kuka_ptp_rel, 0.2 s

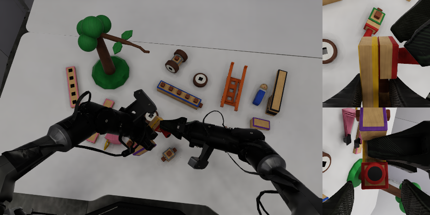R joints 20 102 -50 -84 -49 -57, 308 -15 181, 20 88 -44, -16 47 87, 48. L joints -36 97 -63 -27 38 26, 294 38 152, 16 -48 -87, -68 -68 25, 26. Camera 108 -23 870, 34 5 -94, 15 -99 0

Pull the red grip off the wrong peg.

R: PTP_REL {A1 0.90, A2 0.79, A3 -0.50, A4 1.00, A5 0.58, A6 -0.50}
R: GRIP(49.4)
L: GRIP(15.5)
